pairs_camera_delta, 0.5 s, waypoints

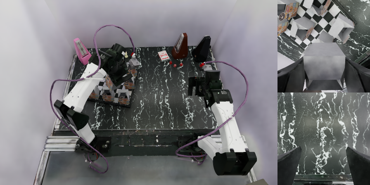R 326 -15 856, 3 -27 96, 100 -1 -3, 88. L -116 -78 837, 20 12 97, 50 84 -21, 62. Camera 956, -3 -48 -88

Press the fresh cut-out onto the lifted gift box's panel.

R: position x=+0 y=+2 z=+0 rotation rx=-0.4 ry=+0.0 rz=+0.0 grip=+1 | L: position x=-93 y=-94 z=+39 rotation rx=+13.8 ry=+2.9 rz=-30.0 grip=-4
